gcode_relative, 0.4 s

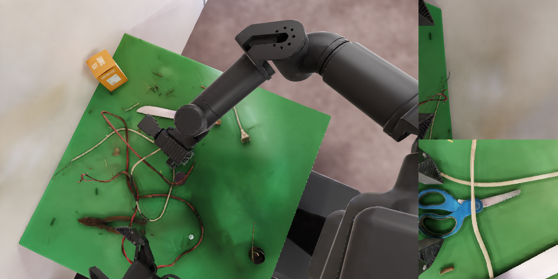R 419 -71 6, -1 0 -100, -26 -97 0, 74. L 485 233 218, 96 -12 -25, -12 -99 2, 108. Camera 305 -26 918, 6 -13 -99, -91 -42 0

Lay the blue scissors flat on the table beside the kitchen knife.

T1 G91 G1 X-11.6 Y-3.0 Z46.4 A-0.1 B0.1 C0.0 S75.0
